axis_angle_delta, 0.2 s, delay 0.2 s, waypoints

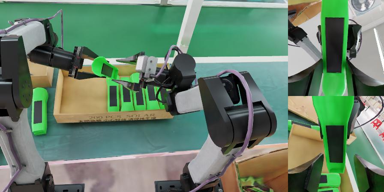R 321 9 199, 18 98 7, 82 -19 53, 57. L 313 52 216, -4 -95 -31, 79 -22 57, 40. Camera -124 3 718, 56 -11 -82, -6 -99 9

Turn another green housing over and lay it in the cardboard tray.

right position: 1.3 -6.6 -1.3; rotation: 0.09 0.75 -0.66 30.6; gripper: 5.8
left position: 2.0 2.2 -4.7; rotation: 0.78 -0.51 -0.36 34.3; gripper: 2.8
